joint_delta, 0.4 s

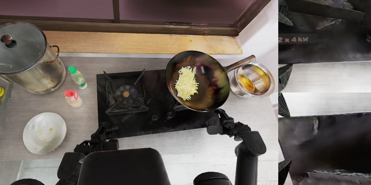R joints 22 -34 -29 -87 61 -28 51, 315 -570 98, 40 -9 -91, 91 10 39, 87. L joints 31 26 -30 -129 -60 30 -44, 249 69 105, 42 -38 -82, -91 -11 -41, 84. Camera 142 -9 1076, 33 -8 -94, -3 -100 8

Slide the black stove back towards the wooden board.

R486508494482495498500493 L472501517498504491504496
